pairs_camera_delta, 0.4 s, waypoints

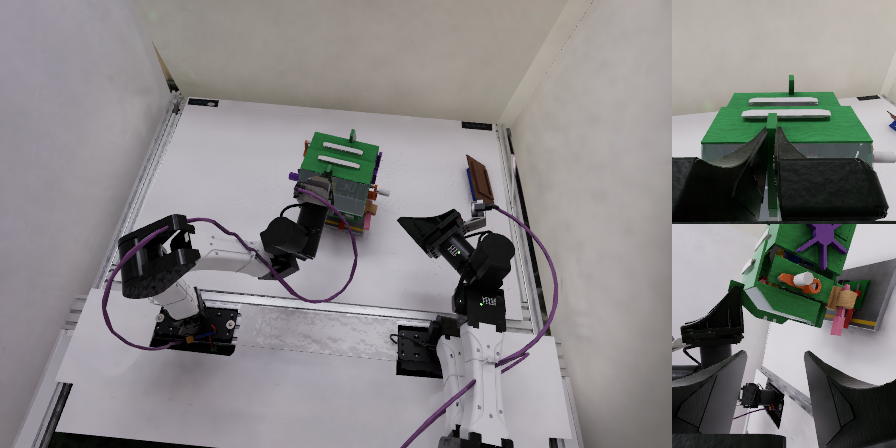R 160 -1 770, -53 -70 47, 40 28 87, 56. L -19 -112 789, 26 -95 19, 96 25 -10, 8. Camera 922, 2 -47 -88

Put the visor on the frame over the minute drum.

R: position x=+0 y=+0 z=+0 rotation rx=+0.0 ry=-0.1 rz=+0.0 grip=-1 | L: position x=-2 y=-2 z=+0 rotation rx=+0.0 ry=+0.2 rz=-0.5 grip=-8
